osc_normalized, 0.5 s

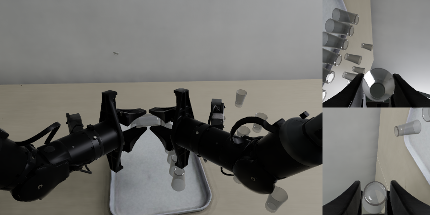R 357 -7 147, 68 70 -22, -29 -2 -96, 34. L 352 32 150, 74 -63 -23, 29 -2 96, 32. Camera 6 -21 462, 78 1 -63, 0 -100 -2

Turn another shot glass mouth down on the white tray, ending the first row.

[-0.020, -0.011, -0.004, -0.003, 0.001, -0.006, 0.57, 0.001, 0.004, -0.001, 0.000, 0.000, 0.000, 0.43]
